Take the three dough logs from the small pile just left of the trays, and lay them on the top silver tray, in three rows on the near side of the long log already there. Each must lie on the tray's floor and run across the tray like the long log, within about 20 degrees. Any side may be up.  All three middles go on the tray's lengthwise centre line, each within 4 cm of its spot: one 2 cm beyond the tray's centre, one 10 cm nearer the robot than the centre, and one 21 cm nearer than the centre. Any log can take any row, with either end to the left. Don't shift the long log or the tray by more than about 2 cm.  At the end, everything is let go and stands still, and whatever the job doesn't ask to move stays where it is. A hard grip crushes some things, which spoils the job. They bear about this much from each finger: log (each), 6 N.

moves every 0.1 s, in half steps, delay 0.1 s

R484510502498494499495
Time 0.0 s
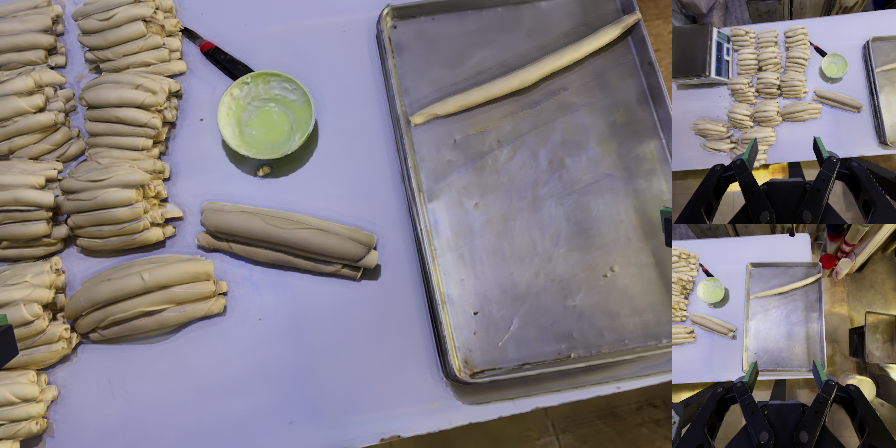C573 R592657305493588547599499517087e602614155 L415655275492587549599501514088e455613130

R466520506497488497495
R431540512492478493495
R400556520489468489500
R364574529486456486495
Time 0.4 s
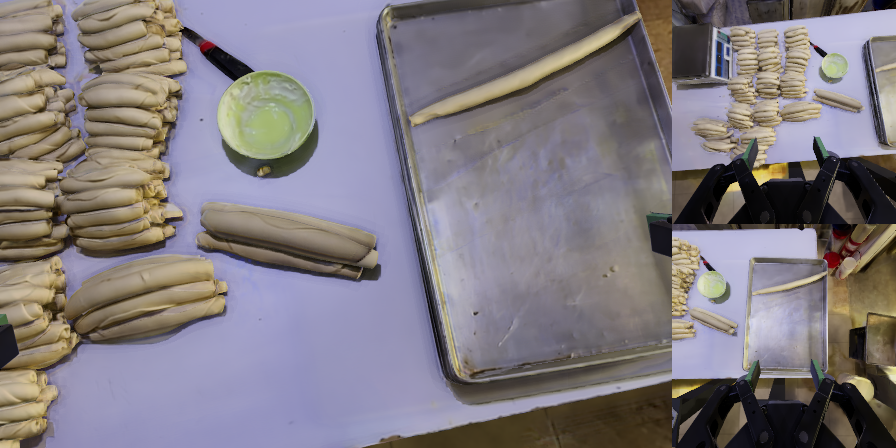C573 R588661305492589545597498523083e604612157 L415655275492587549599501514088e455613130

R340590537484448485495
R326598540482444487495
R321604543478444485500
R323602543478444485493
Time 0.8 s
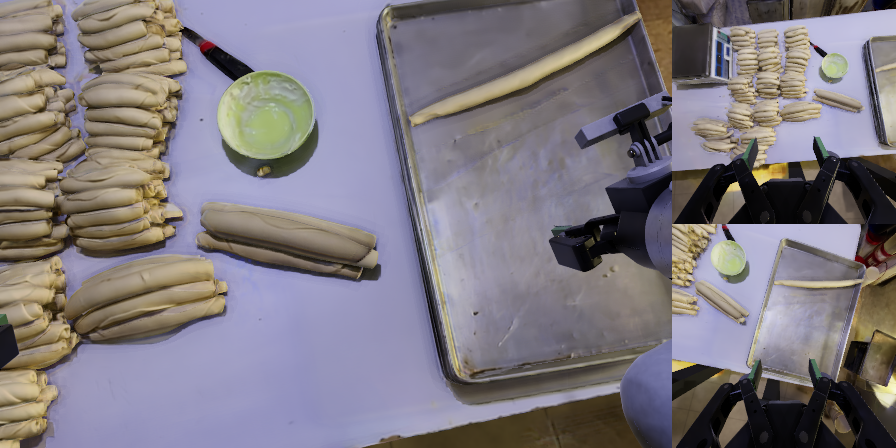C573 R566674307489593536588492546077e608602170 L415655275492587549599501514088e455613130

R321598547479444483493
R320598551479442483493
R318598550476442484500
R315600551476444484493
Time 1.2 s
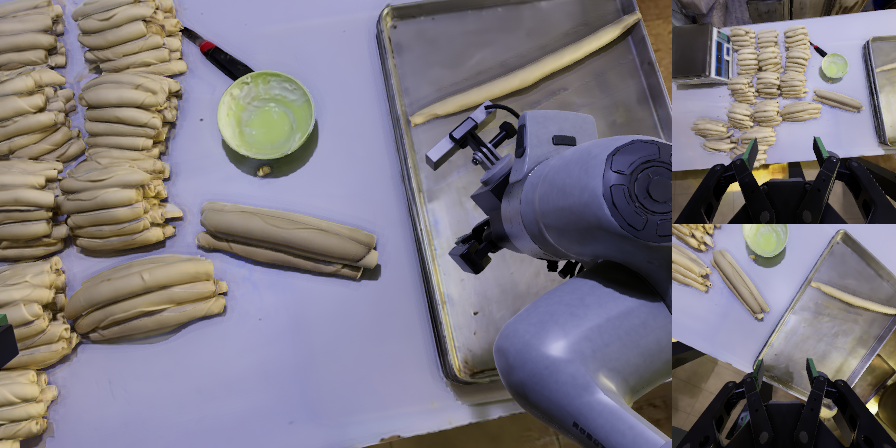C573 R544687310490596525573490567071e604590192 L415655275492587549599501514088e455613130

R315602551478444485493
R315606551478444485493
R316610549478444485500
R321616547480446486493
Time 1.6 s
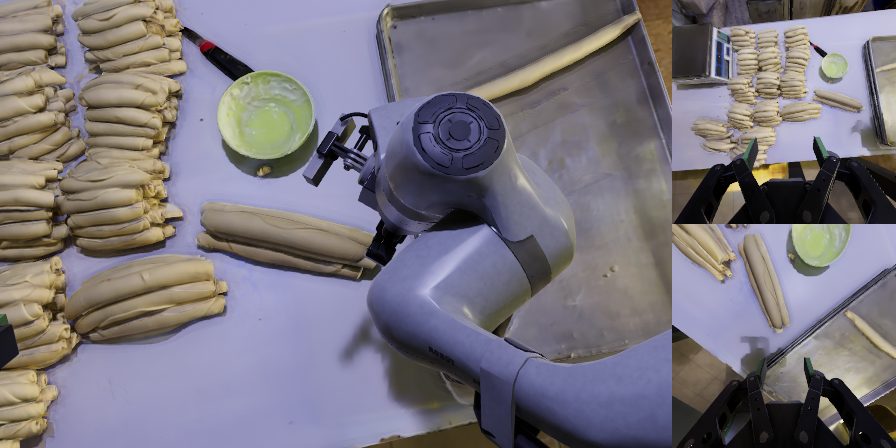C573 R516704315494599510546493588064e585587223 L415655275492587549599501514088e455613130

R329620544480450486493
R354616540485464488493
R376608538492480493500
R411590532498490495500
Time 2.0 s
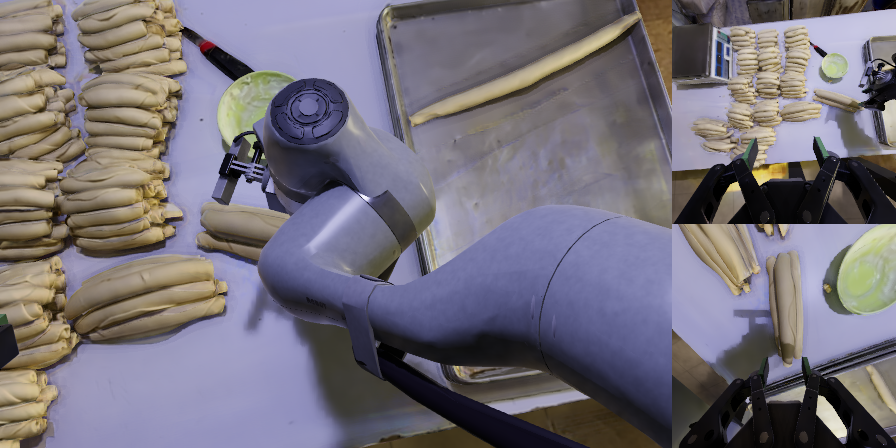C573 R492722319498600500526500597057e567596245 L415655275492587549599501514088e455613130

R436572527499494497500
R459548523
R473532520
R482518514
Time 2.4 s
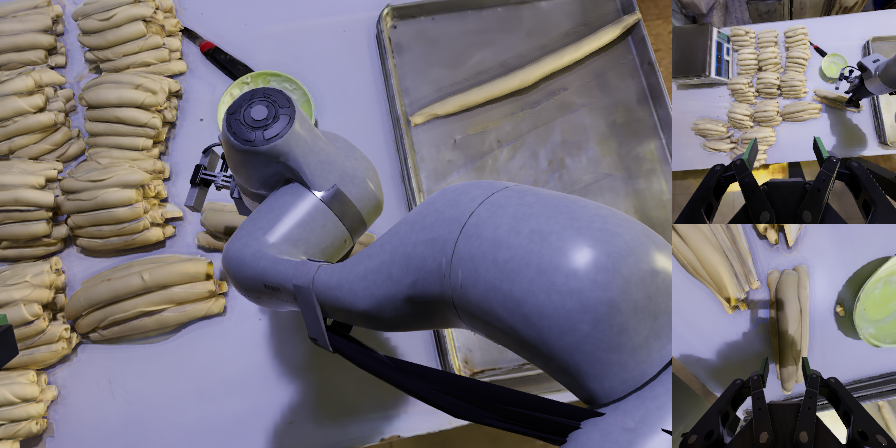C573 R484734322500600497522503597057e558605254 L415655275492587549599501514088e455613130

R485508511
R488502508
R488500508
R488500508
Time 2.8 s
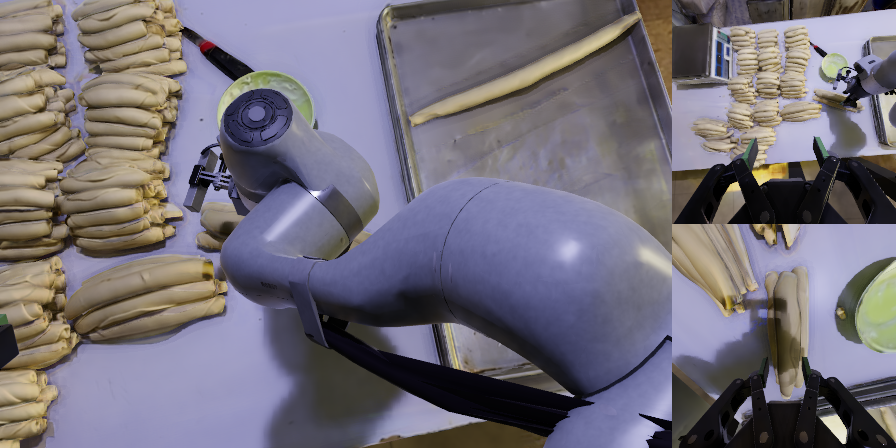C573 R483736322500600497522503598057e557606256 L415655275492587549599501514088e455613130

R488500508
R489500506
R492500505
R492502503
R497502503
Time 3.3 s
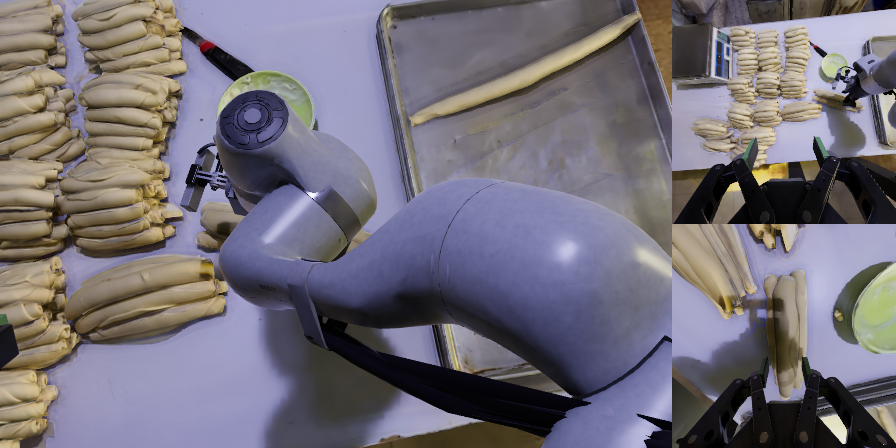C573 R482736323500600499522501598057e557607256 L415655275492587549599501514088e455613130

hold
hold
hold
hold
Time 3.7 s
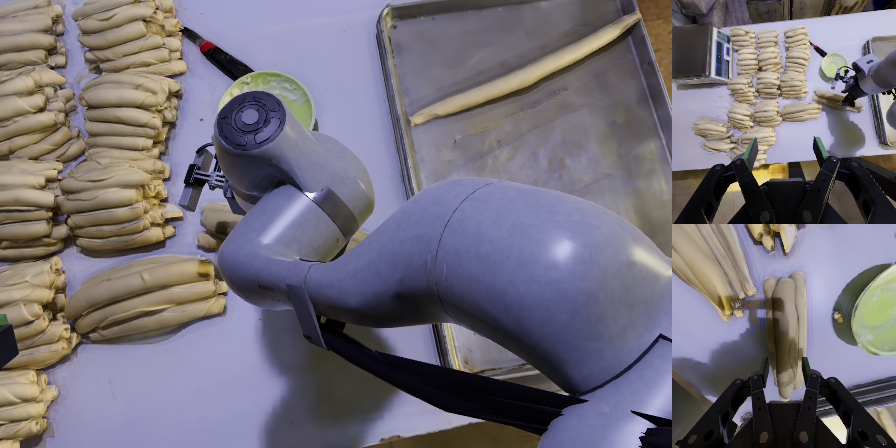C573 R481736323500600499522501598057e556607256 L415655275492587549599501514088e455613130

hold
R506500500
R511502500
R513504501
R515504501501502498500
R513516501
R513526499
R511538498
R511544498
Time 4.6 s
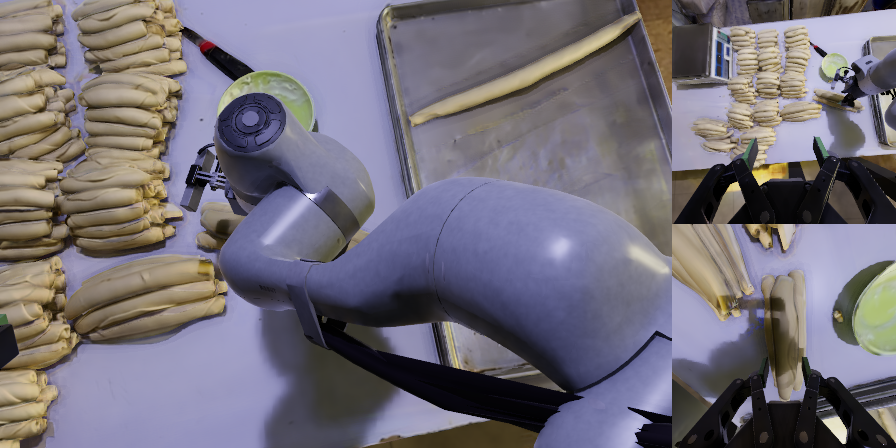C573 R482738323500600499523501597057e556608257 L415655275492587549599501514088e455613130

R511542500
R511534500
R511524500
R510514502
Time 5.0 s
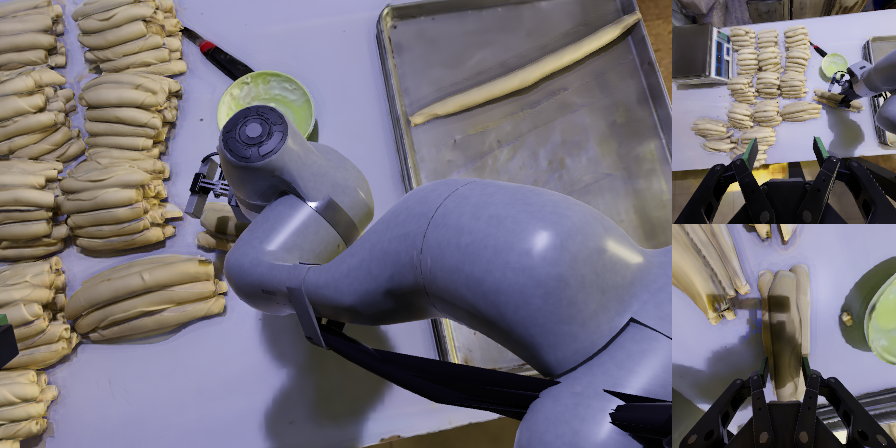C573 R482744323500600499523501597057e554610259 L415655275492587549599501514088e455613130

R510508502
R510504502
R510502502
R510502502
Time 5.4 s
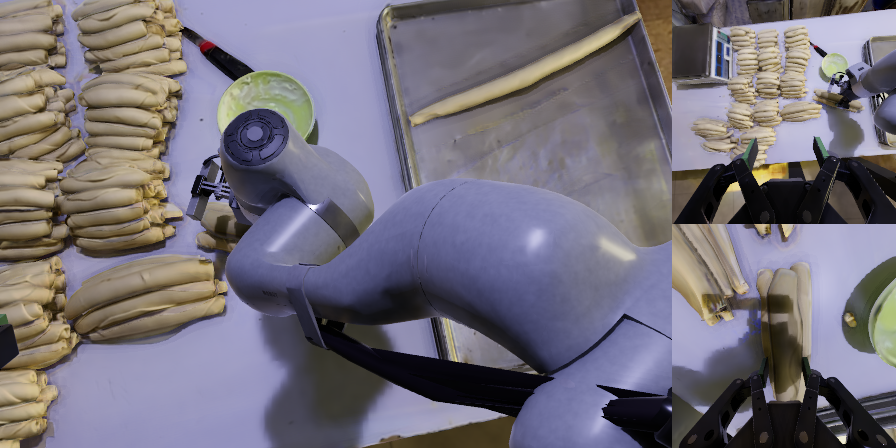C573 R482745323500600499523501597057e554611259 L415655275492587549599501514088e455613130

R510502502
R510502502
R507502498
R505502498
R501500496
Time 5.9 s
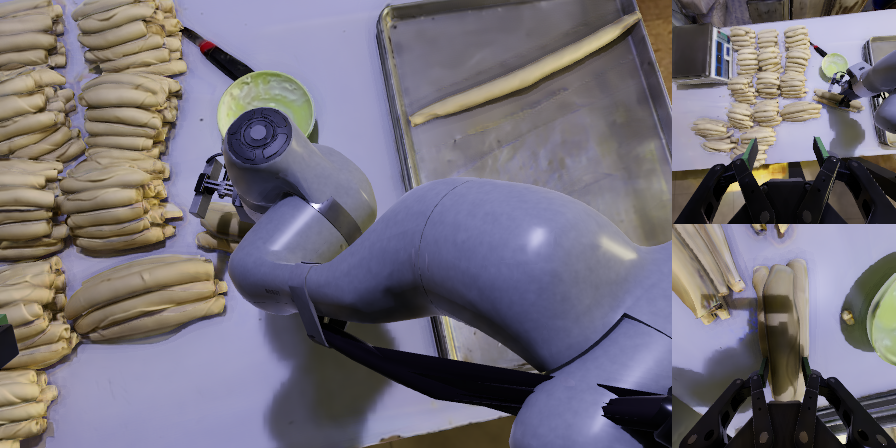C573 R483746324500600499523501597057e554611260 L415655275492587549599501514088e455613130

hold
hold
hold
hold
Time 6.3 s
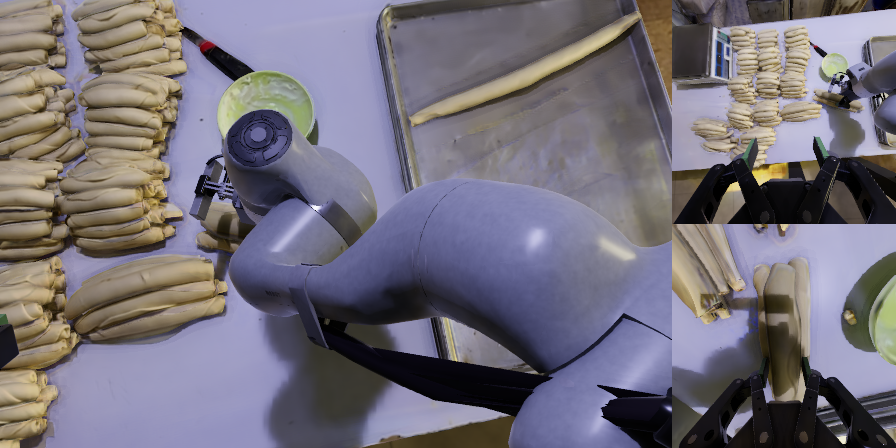C573 R483746323501600499523500597057e554611259 L415655275492587549599501514088e455613130

hold
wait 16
R503500497500500500492
R503500497500500500492
R503500499500500500492
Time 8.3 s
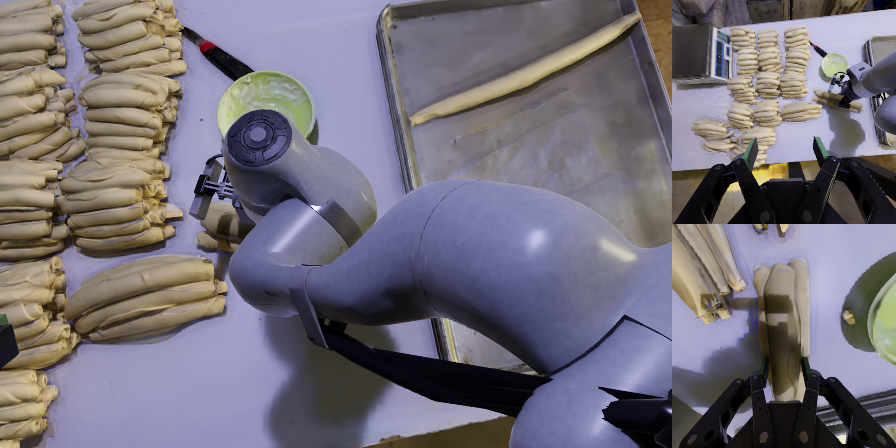C573 R483746323501600500523500597053e554611259 L415655275492587549599501514088e455613130

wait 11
R503496499
R505492498
R512486496
R519480495
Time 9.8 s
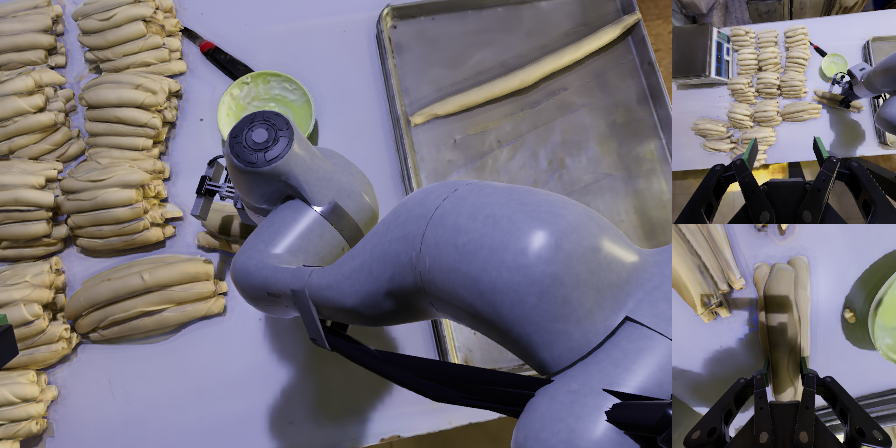C573 R484746323501600500523500597049e554610259 L415655275492587549599501514088e455613130

R527468496
R532458495
R524438499
R515422499
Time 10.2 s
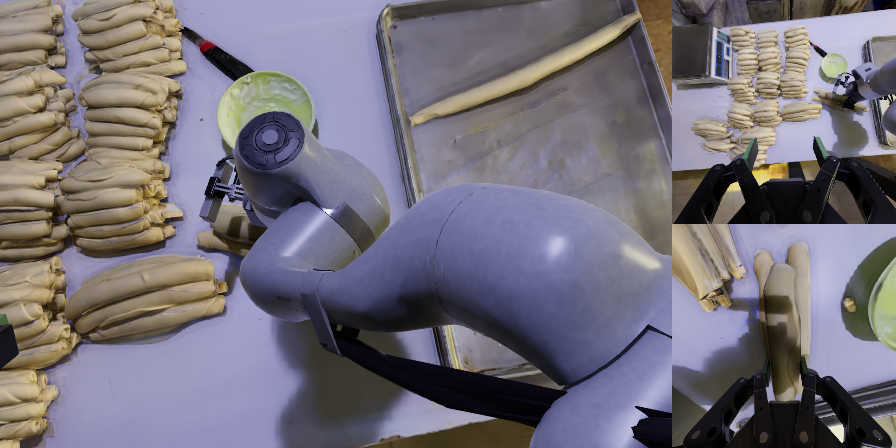C573 R488743322501600500523500597049e556607257 L415655275492587549599501514088e455613130

R507420498
R501426498
R497446497
R493464495
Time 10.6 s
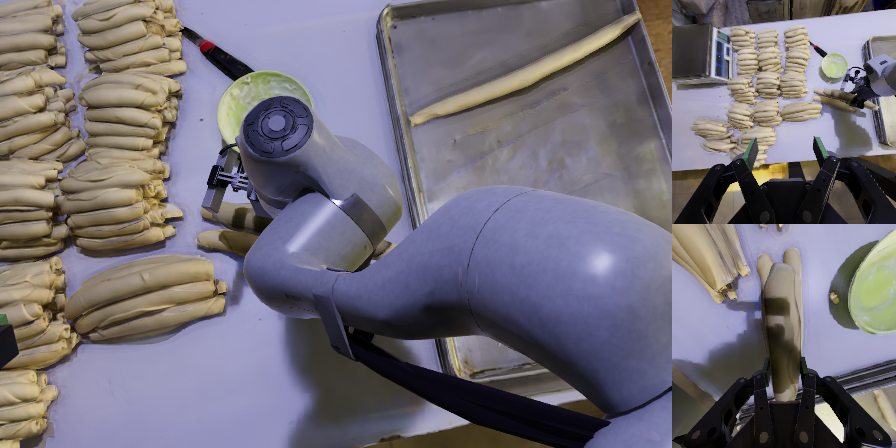C573 R490733323502600502523498597049e560603252 L415655275492587549599501514088e455613130

R491482495494498504500
R491490496494498504500
R491492496494500504500
R488492498494500504500
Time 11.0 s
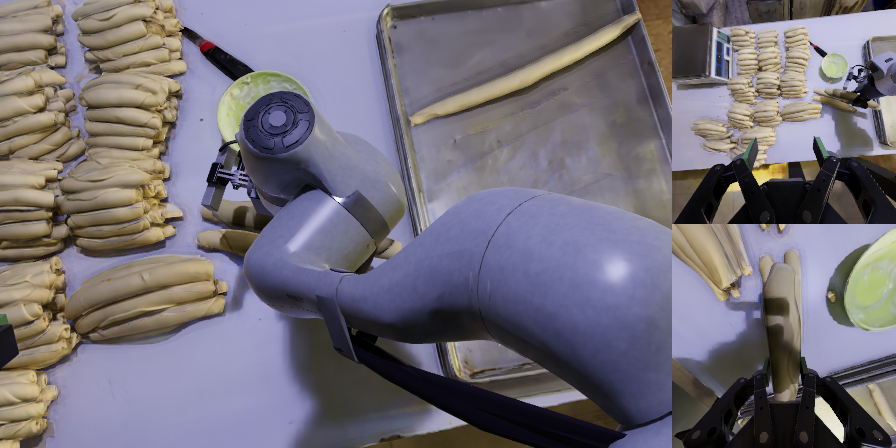C573 R490731322502600502523498597049e561601251 L415655275492587549599501514088e455613130

R488490498494500504500
R487490499494500504500
R489490500
R490490503
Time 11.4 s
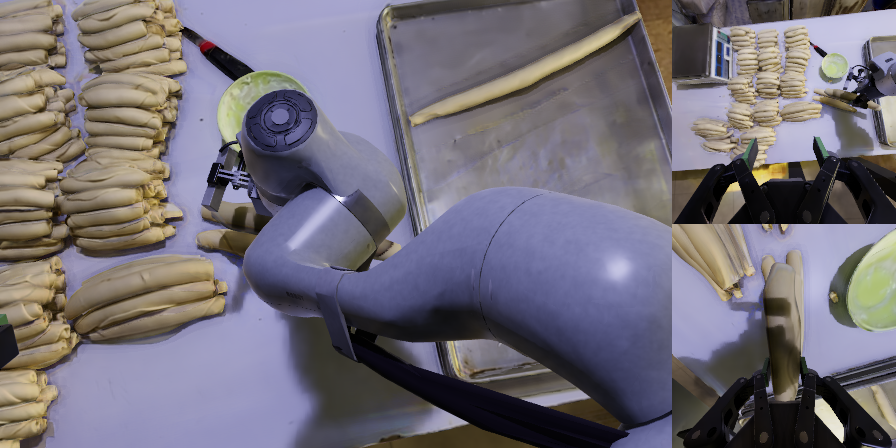C573 R490730322501600500523500597049e562601251 L415655275492587549599501514088e455613130

R492494503
R495498502
R497502501
R497504501
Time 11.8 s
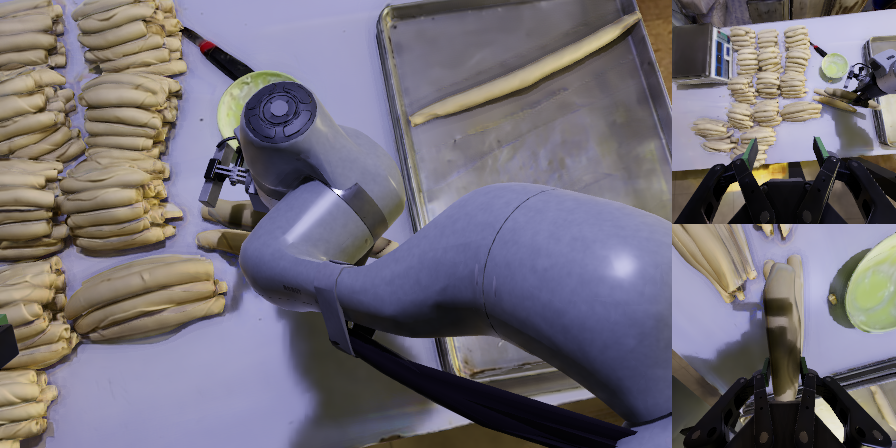C573 R489729322500600499523501597049e562601251 L415655275492587549599501514088e455613130

R499504502
R499504502
R499504502
R497504501
R499504502
R499504502
R499504502
R499504502
R497504501
R497504501
R497504501
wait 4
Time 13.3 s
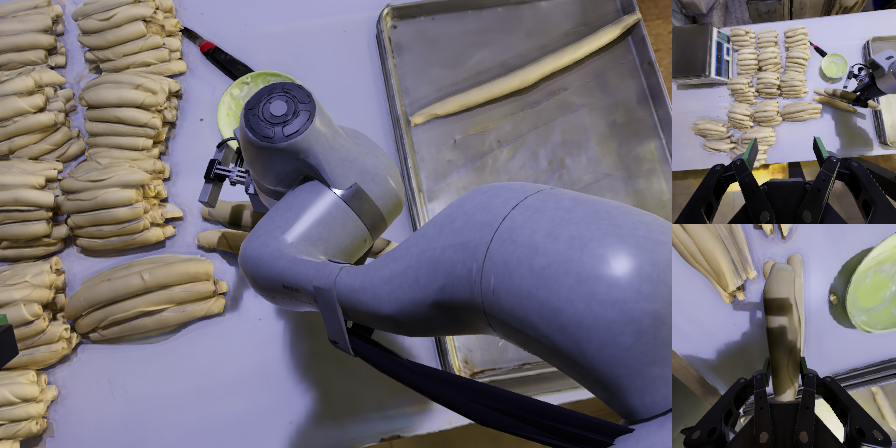C573 R489729322500600499523501597049e562601252 L415655275492587549599501514088e455613130

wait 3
R510490497
R519478495
R546464498502494501500
R571450499502490501500
R609452512500484500500
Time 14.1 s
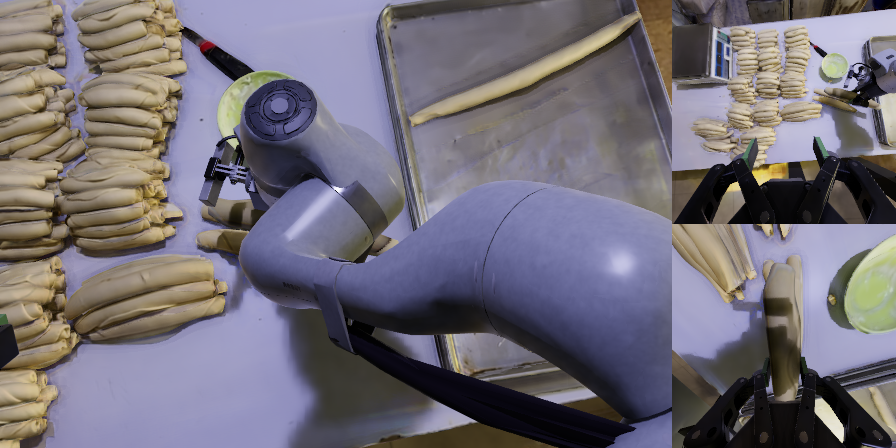C573 R490729323500600499521501598049e563601252 L415655275492587549599501514088e455613130

R638458521501480498500
R664470535501476498500
R679480543500472500500
R683484547502472501500
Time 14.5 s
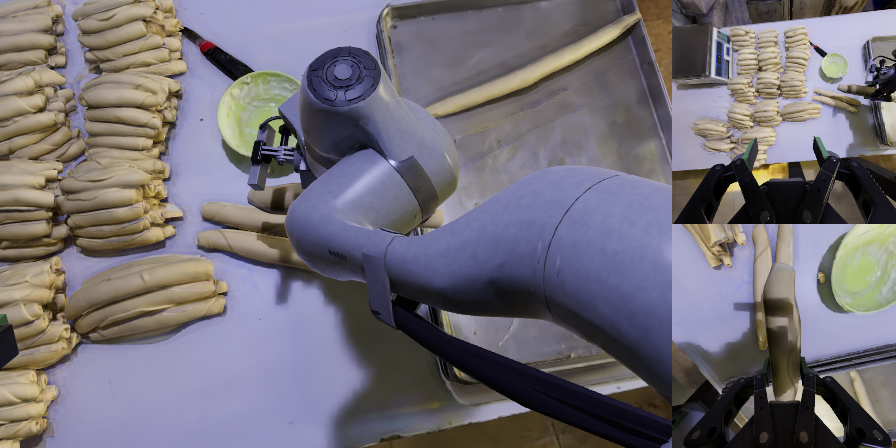C573 R507725330501600499510501600049e570598250 L415655275492587549599501514088e455613130

R683486549502470501500
R676486548504470501500
R670486548504470501500
R667486549503470503500
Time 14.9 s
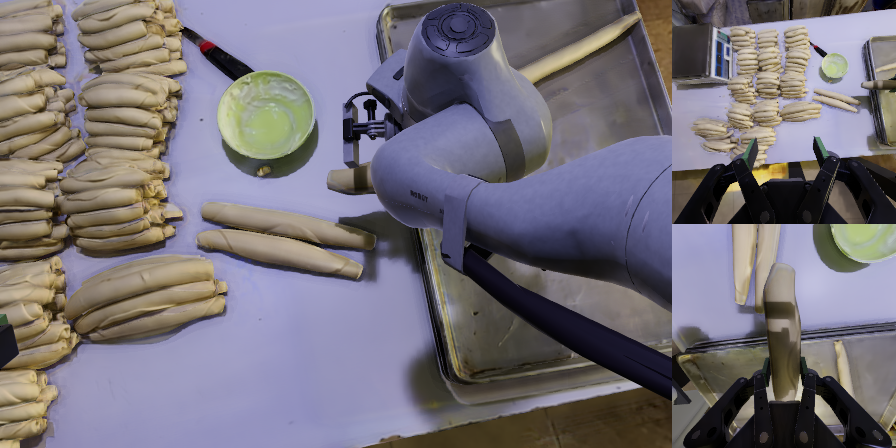C573 R535725341501600498494502600049e577596251 L415655275492587549599501514088e455613130

R666486549503470503500
R664486552506474502500
R663486556506480502500
R647496557504488501500
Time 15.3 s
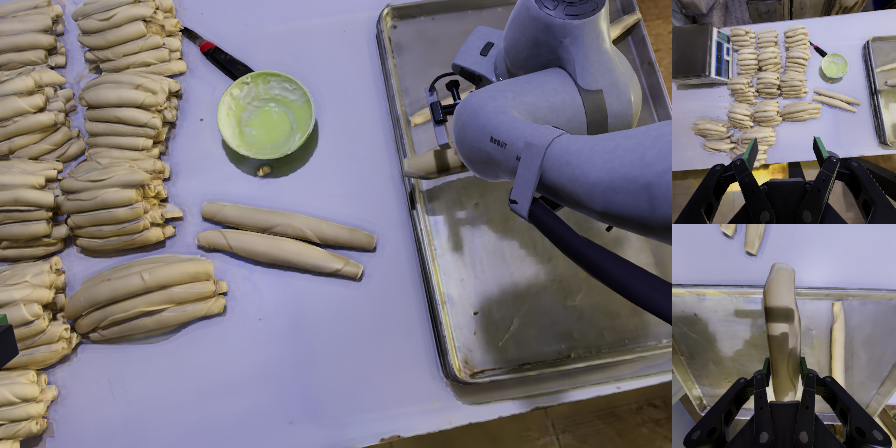C573 R558724349501600498480503598049e583596252 L415655275492587549599501514088e455613130

R633508555504494501500
R597538544
R564564533
R532574523
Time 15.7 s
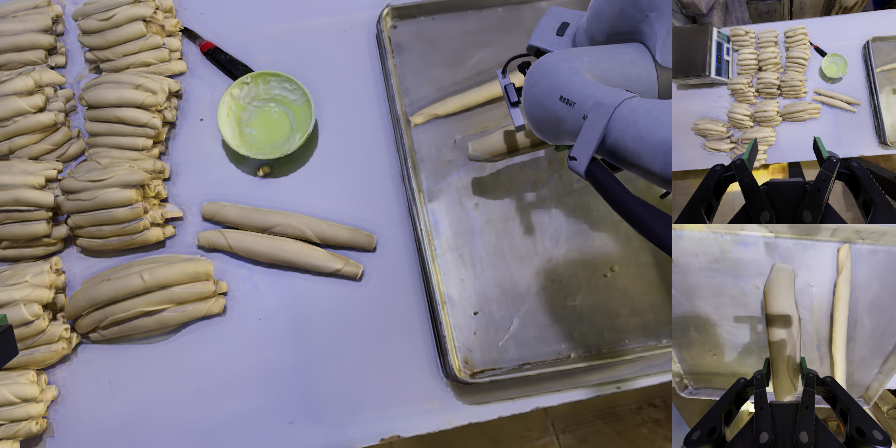C573 R581724356500600499475501597049e588597255 L415655275492587549599501514088e455613130

R513574516
R504560512
R503548510
R502536507
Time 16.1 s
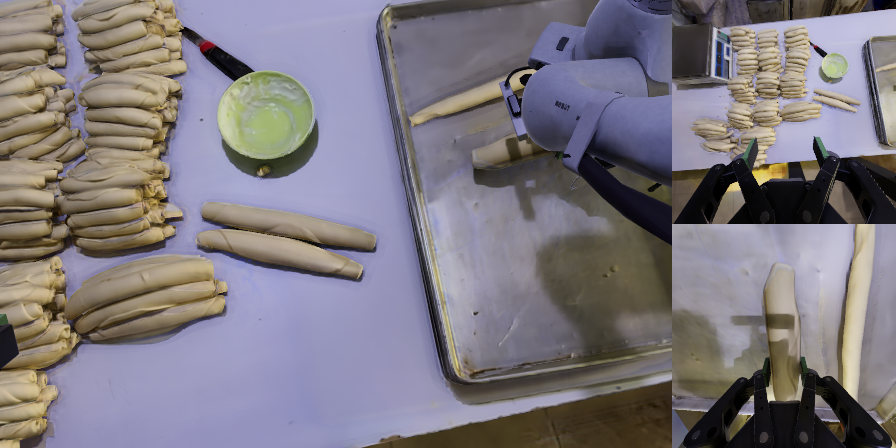C573 R584736358501600498475502597049e589601263 L415655275492587549599501514088e455613130

R502530507
R502522505
R502518505
R502512505
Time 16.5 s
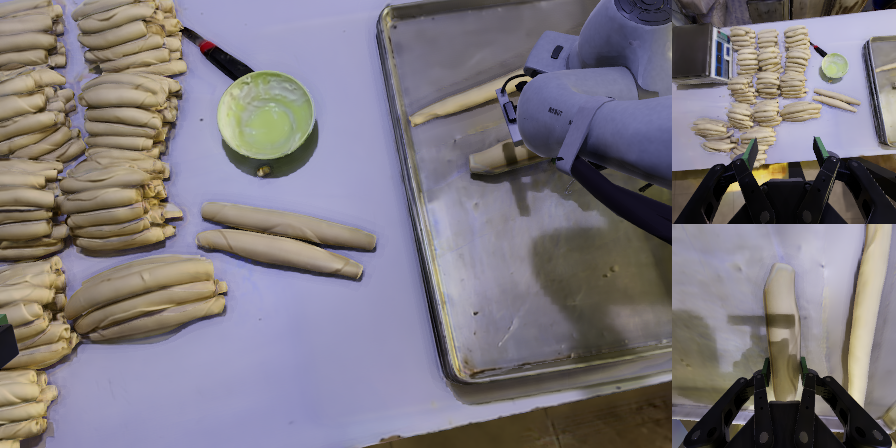C573 R584741358501600498475502597049e588603265 L415655275492587549599501514088e455613130

R502508505
R502504505
R502502505
R502502505
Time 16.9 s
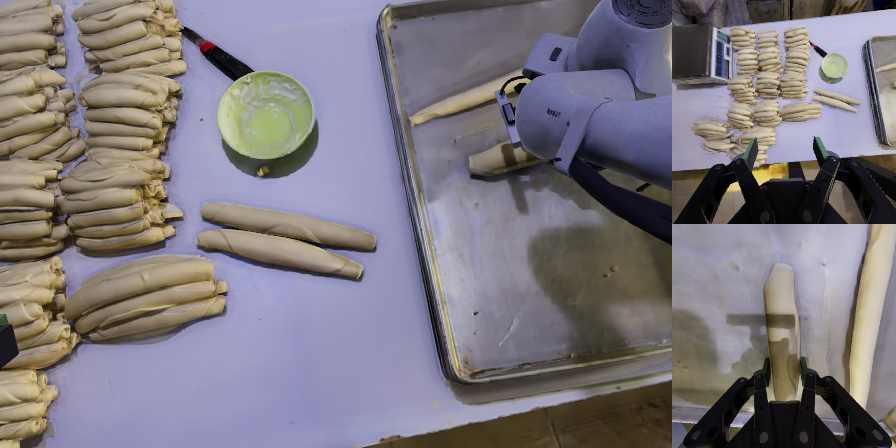C573 R584742359501600498475502597049e588604266 L415655275492587549599501514088e455613130

R501502503
hold
hold
hold
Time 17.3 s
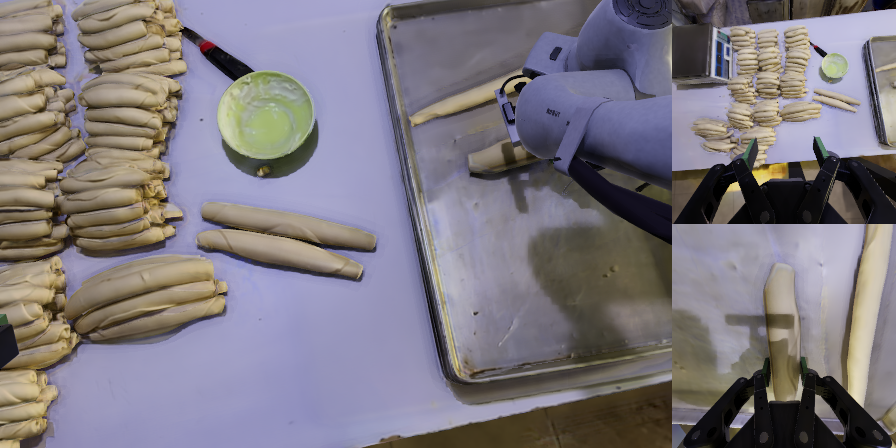C573 R584742359500600499475501597049e588604266 L415655275492587549599501514088e455613130

R503500497
R503500497
R501500496
R500500496
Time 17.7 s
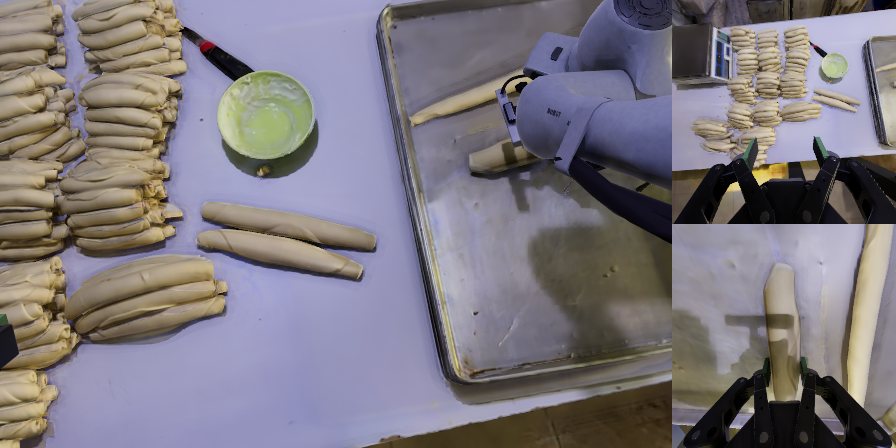C573 R585742360500600500475500597049e588604267 L415655275492587549599501514088e455613130

R500498496
hold
hold
hold
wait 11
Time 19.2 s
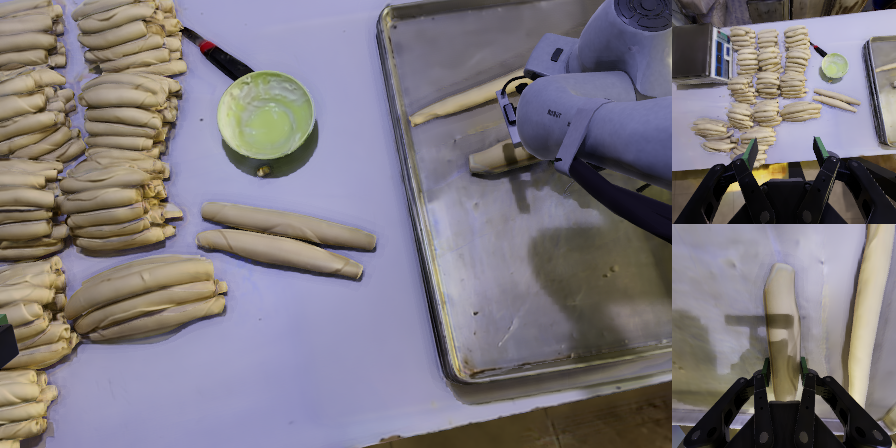C573 R585742359500600500475500597049e588604266 L415655275492587549599501514088e455613130

hold
hold
R500500500500500500508
R500500500500500500508
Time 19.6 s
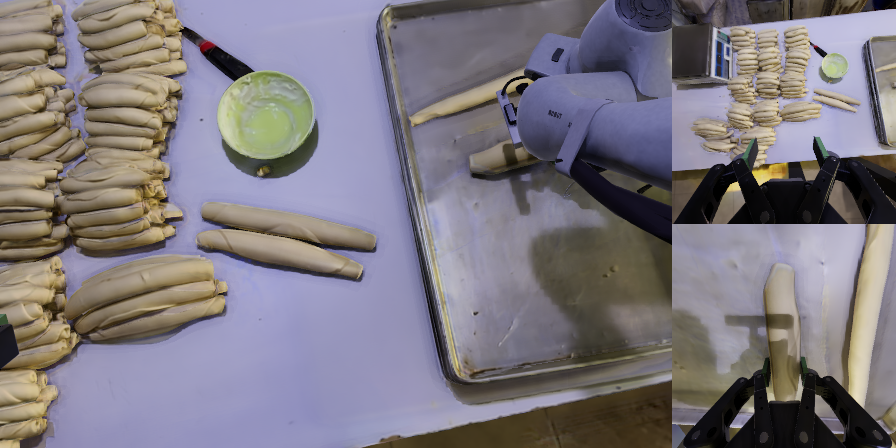C573 R585742359500600500475500597049e588604266 L415655275492587549599501514088e455613130

R500494500500500500508
R500492500
R499480497
R500468496
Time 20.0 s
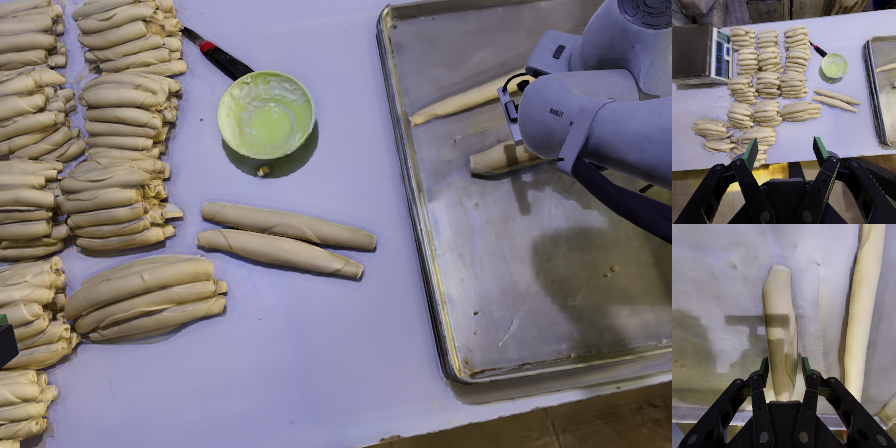C573 R585740360500600501475499597057e589603265 L415655275492587549599501514088e455613130

R494444489
R488424482
R454432459496502500493
R419448437496504499493
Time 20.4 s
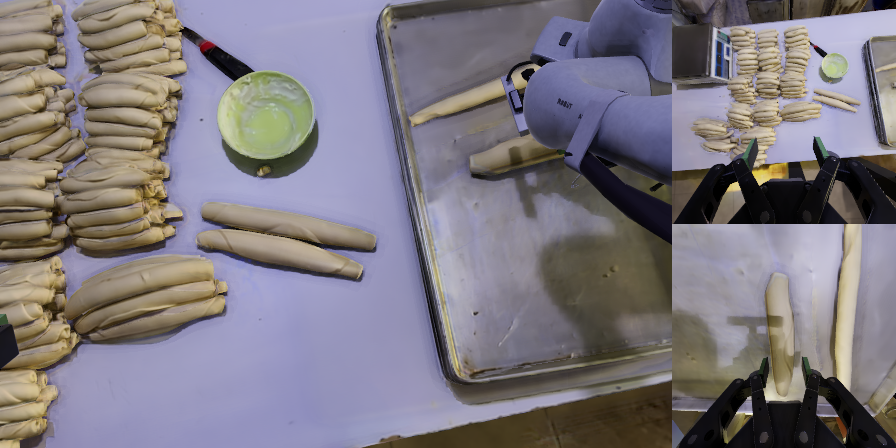C573 R584732360500600502474498597057e588600261 L415655275492587549599501514088e455613130

R383476410496514499493
R359496394494524498500
R352504388495530496500
R356506391497534497500
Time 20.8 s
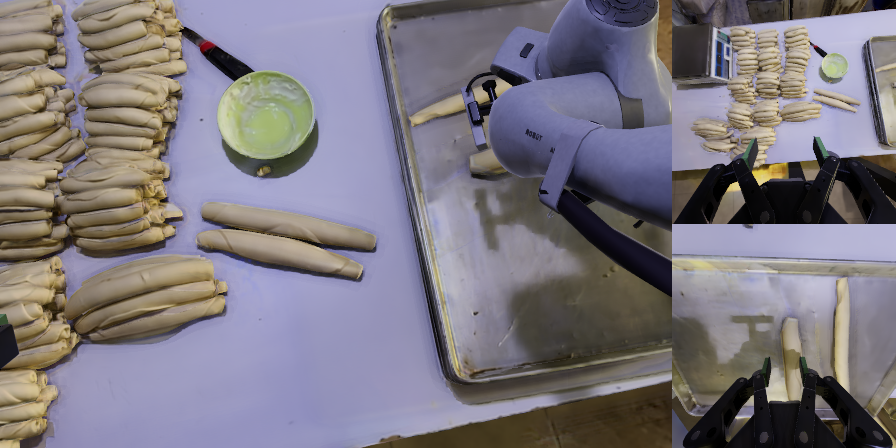C573 R565726348498600500480500598050e585595251 L415655275492587549599501514088e455613130

R362504398500536496500
R366504402502536494500
R367504406502534494500
R364502407504534495500
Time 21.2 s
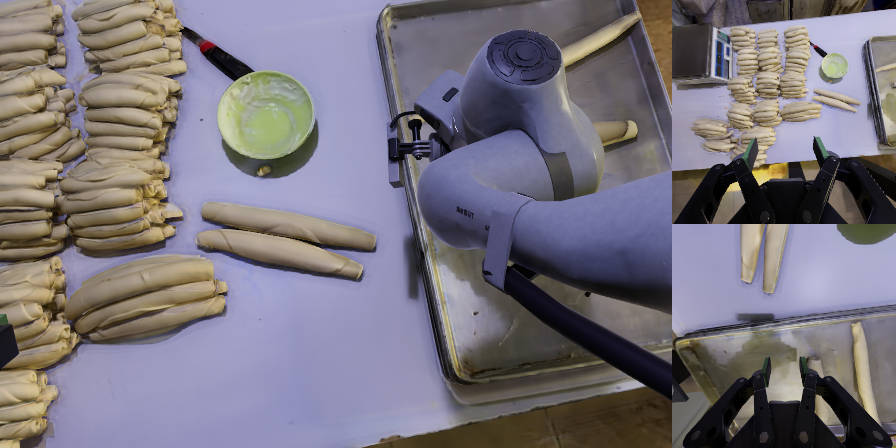C573 R541726331498600498498502600050e581592244 L415655275492587549599501514088e455613130

R364504409504534495500
R363504411504534495500
R387526427504524495500
R409548446504516495500
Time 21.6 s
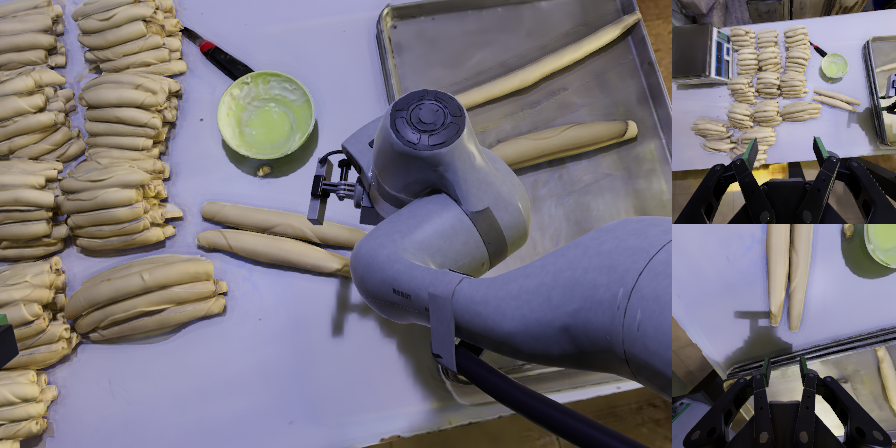C573 R518727315498600498514502599050e577592240 L415655275492587549599501514088e455613130

R448568474504508495500
R474584496501506496500
R488580510
R492572516
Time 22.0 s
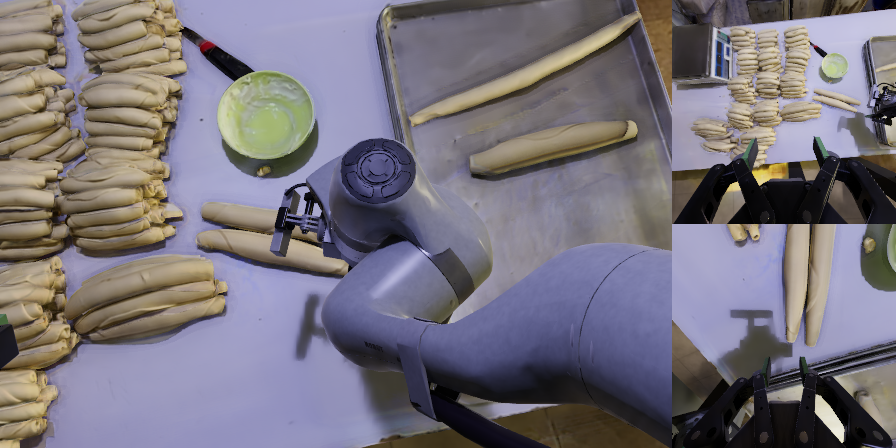C573 R510732308499600499518501598050e573592240 L415655275492587549599501514088e455613130

R493554519
R494538521
R494526521
R493520523
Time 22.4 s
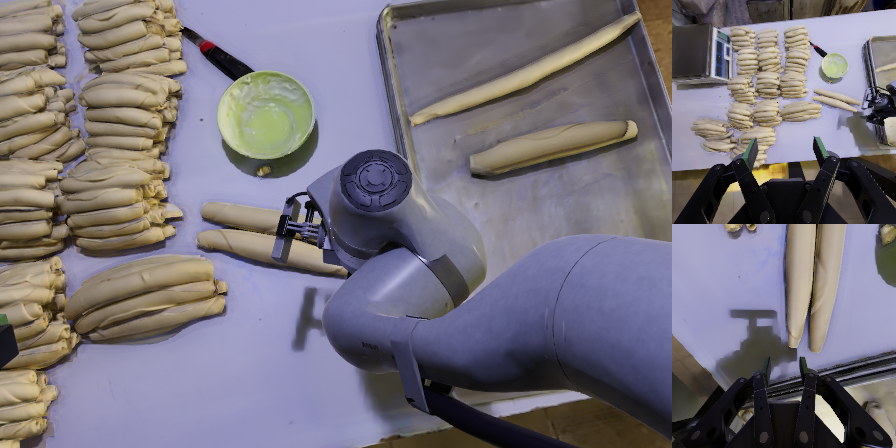C573 R510738307499600498518502598050e571594244 L415655275492587549599501514088e455613130

R493520523
R493520523
R493520519
R492518514
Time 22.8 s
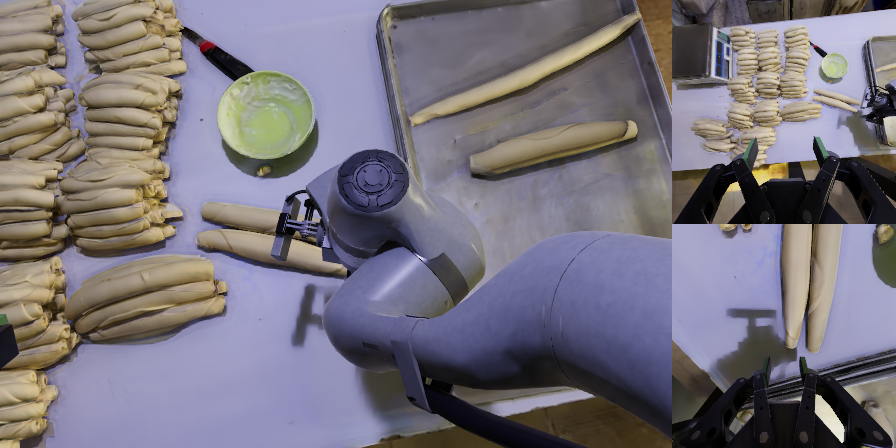C573 R510738309500600499519501598050e570595245 L415655275492587549599501514088e455613130

R495512509
R498504506
R500498500
R503494499
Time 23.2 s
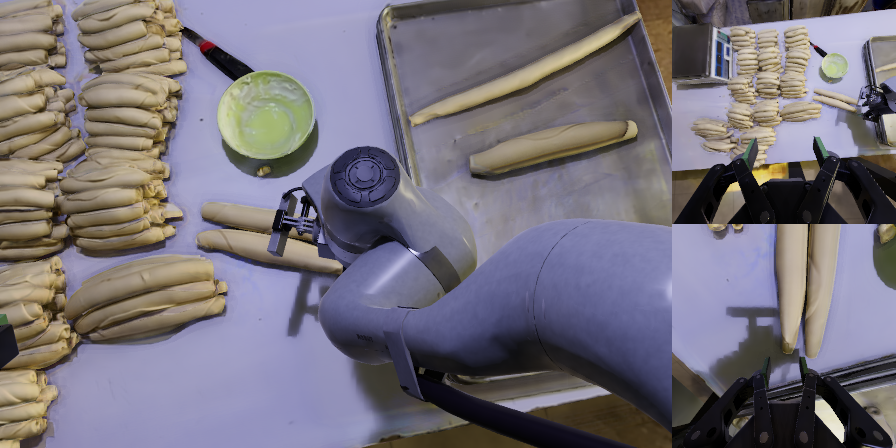C573 R509741310500600499520501598050e569597248 L415655275492587549599501514088e455613130

R503494497
R503494497
R503494497
R503494497
R503494497
R503494497
R503494497
R504494495
R504494495
R504496495
R504496495
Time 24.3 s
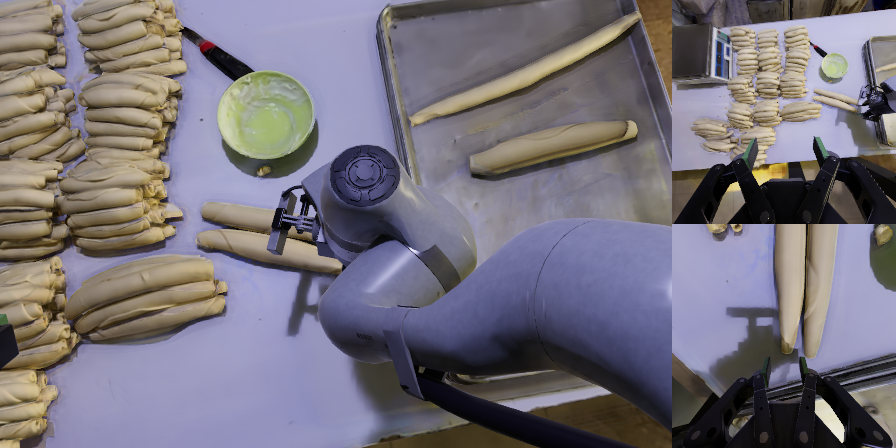C573 R509741311500600499520501598050e569597248 L415655275492587549599501514088e455613130

R504498495
R502500494
R501500496
hold
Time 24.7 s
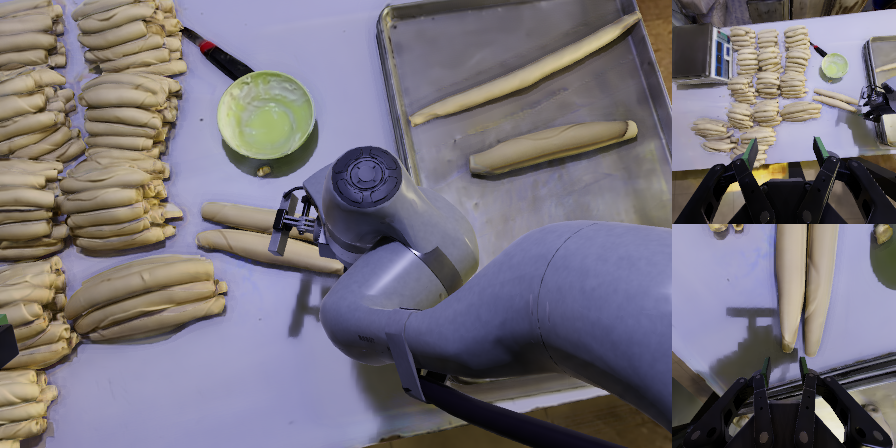C573 R509740310500600499520501598050e569596247 L415655275492587549599501514088e455613130

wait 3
R498508499
R498516499
R498520499
R496524500
R495534502
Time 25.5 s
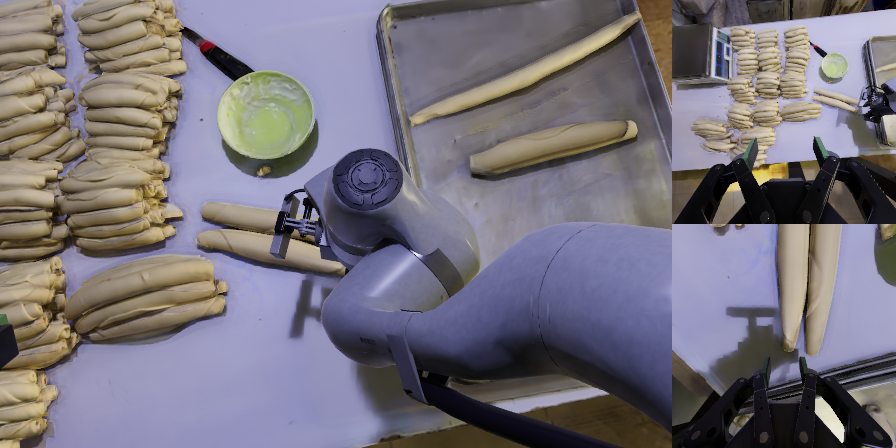C573 R510741310500600499519501598050e569596247 L415655275492587549599501514088e455613130

R492546505
R491560507
R491572507
R490570509
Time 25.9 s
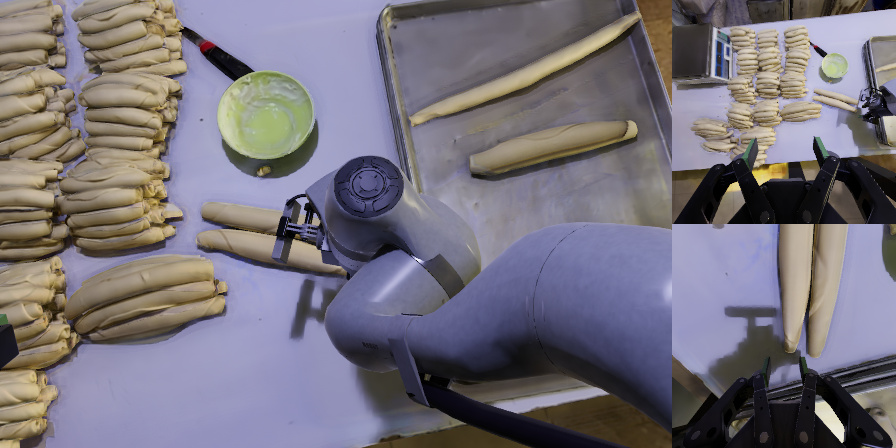C573 R510744309501600499519501598050e569597248 L415655275492587549599501514088e455613130

R491566512
R491552514
R491542514
R488532515
